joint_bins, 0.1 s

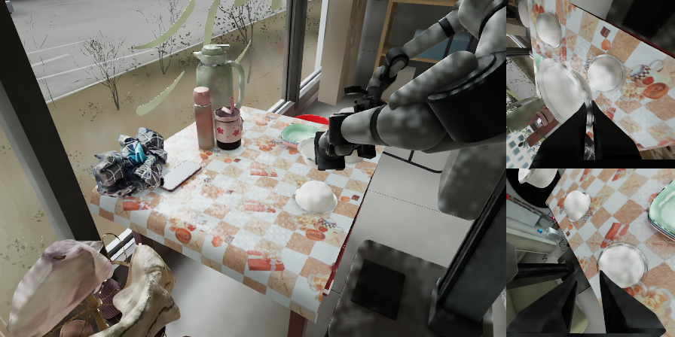R joints -34 93 -60 -114 55 16 -50, 297 -251 135, 1 70 -71, 72 -50 -48, 33. L joints -57 75 -84 -127 -39 -12 -26, 318 98 171, 22 -49 -84, -41 74 -54, 7. Camera 130 821 673, 40 -71 -58, -87 -49 0

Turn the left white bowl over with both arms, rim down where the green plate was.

127 131 126 123 120 122 133 96 126 127 128 126 125 122 127 18
